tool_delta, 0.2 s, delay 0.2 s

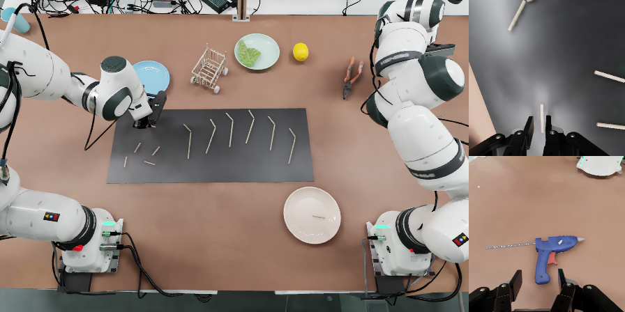R 697 924 625, 14 74 -66, -98 0 -21, 54. L -339 989 521, 0 100 0, -26 0 -96, 20. Camera 1017, 0 93 36, 100 0 0

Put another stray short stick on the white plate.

R500500500500500500499 L500503499500500500501
